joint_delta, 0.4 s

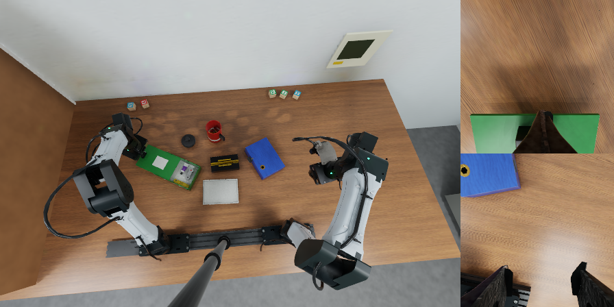R joints -34 74 71 -78 -9 -46, 209 -354 215, 21 4 -98, 21 -98 0, 57. L joints 14 119 86 -49 -7 -47, 404 371 55, 10 14 -98, 88 -48 2, 0. Camera 55 -27 896, 34 -2 -94, -8 -100 -1

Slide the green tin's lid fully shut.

R500500500500500500499 L435425388515483424500
